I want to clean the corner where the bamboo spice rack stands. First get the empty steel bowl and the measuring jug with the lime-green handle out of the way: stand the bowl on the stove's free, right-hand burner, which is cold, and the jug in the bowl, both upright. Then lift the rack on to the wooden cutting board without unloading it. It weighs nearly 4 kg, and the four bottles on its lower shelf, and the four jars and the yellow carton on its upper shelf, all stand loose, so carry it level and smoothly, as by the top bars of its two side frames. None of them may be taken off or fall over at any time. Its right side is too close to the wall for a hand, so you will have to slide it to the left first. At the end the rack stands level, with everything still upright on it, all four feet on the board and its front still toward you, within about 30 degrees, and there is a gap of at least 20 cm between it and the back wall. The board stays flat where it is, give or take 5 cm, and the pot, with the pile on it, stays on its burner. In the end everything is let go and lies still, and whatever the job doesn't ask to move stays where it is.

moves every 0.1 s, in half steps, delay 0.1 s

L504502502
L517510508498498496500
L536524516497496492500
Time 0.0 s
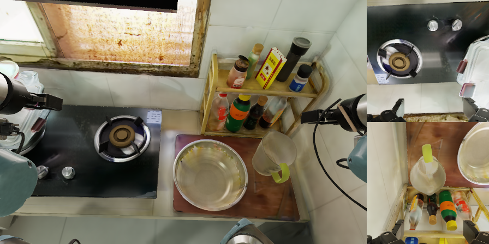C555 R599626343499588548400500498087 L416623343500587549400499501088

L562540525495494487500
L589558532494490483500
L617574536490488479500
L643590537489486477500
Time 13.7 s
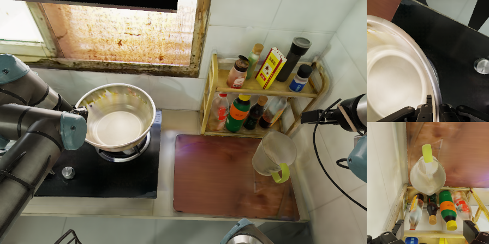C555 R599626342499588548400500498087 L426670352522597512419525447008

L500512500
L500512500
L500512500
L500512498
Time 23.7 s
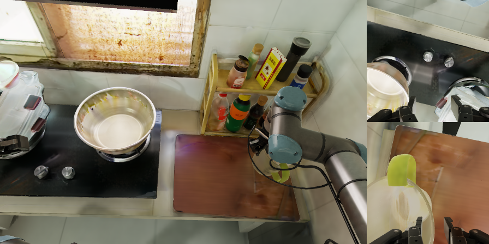C555 R585690350511599501402511482036 L406631314497589545404510474056

R504510500
R504508500
R502508500
R502508500
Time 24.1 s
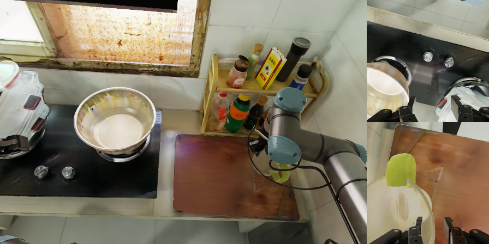C555 R585691350511599501402511482036 L406631314497589545404510474056

R502508500
R502508500
R502508500
R502508500
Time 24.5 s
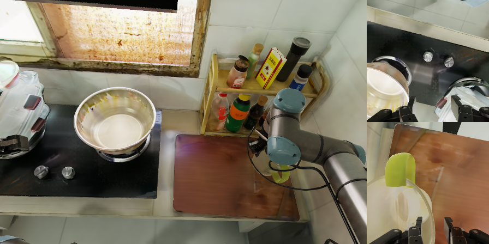C555 R585692350511599501402511482036 L406631314497589545404510474056

R502508500
R502506500
R502504500
hold
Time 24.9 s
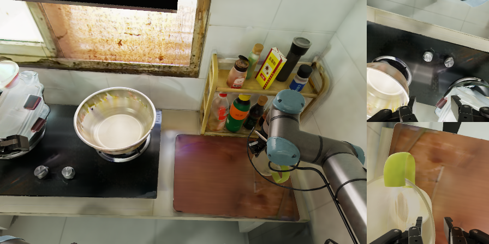C555 R585693350511599501402511482036 L406631314497589545404510474056

hold
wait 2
R500500500500500500464
R500500500500500500464
R500500500500500500464
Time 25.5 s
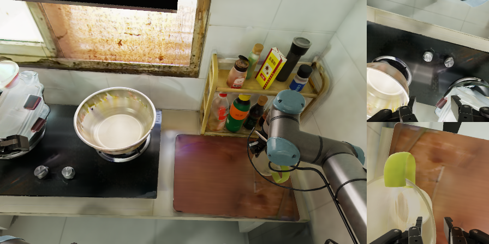C555 R585693350511599501402511482036 L406631314497589545404510474056

hold
R500500500500500500473
R500500500500500500489
R500500500500500500494
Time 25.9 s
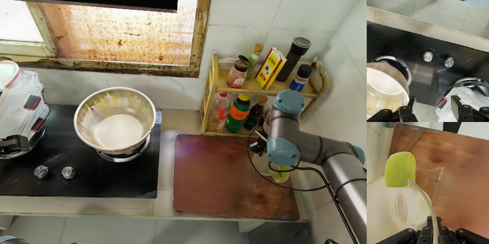C555 R585693350511599501402511482006 L406631315497589545404510474056

R500500500500500500494
R500500500500500500494
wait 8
R498484500
R496470502
R486430500
R476394501
R450370500502494500494
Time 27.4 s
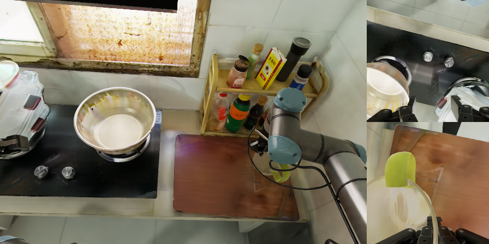C555 R585690350511599501402511482006 L406630315497589545404510474056

R430358498502486500494
R402362497502480500494
R380370494500474500494
R364380492500470500494
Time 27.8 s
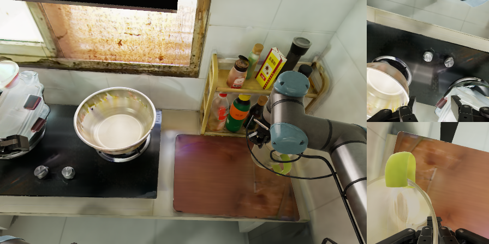C555 R577674350510599502403511478006 L406630315497589545404510474056

R392412494500476500494
R386416493500476500494
R382416493502476500494
R368410493502472500494
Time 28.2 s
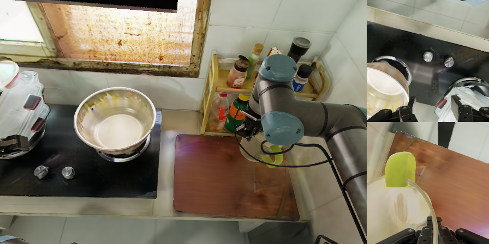C555 R563662349510599503406510467006 L406630315497589545404510474056

R358406494500470500494
R352402493500468500494
R348400493500468500494
R346400492500468500494
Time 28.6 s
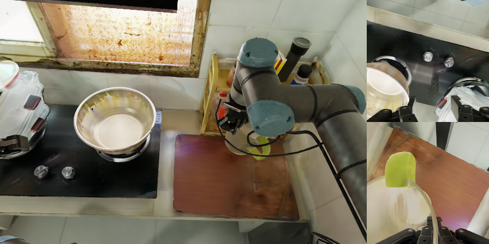C555 R544650349510599504412510455006 L406630315497589545404510474056

R382424493500476500494
R382424493500476500494
R378422492500476500494
R370416493502474500494
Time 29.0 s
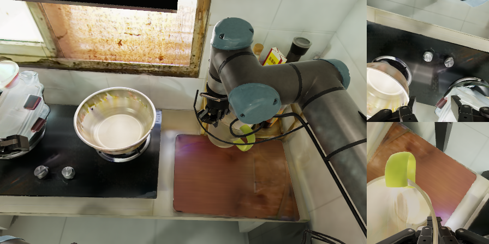C555 R531641348509599505416510446006 L406630315497589545404510474056

R362410492502472500494
R380422492502474500494
R400434495500478500494
R432456494500486500494
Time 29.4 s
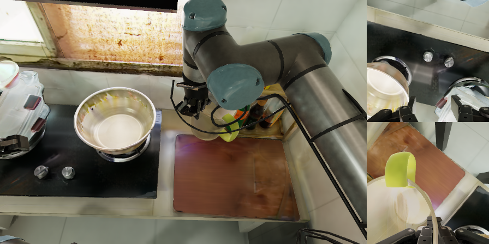C555 R515631347508599506423510437006 L406630315497589545404510474056

R458472497500492500494
R476484497
R488492499
R494496499
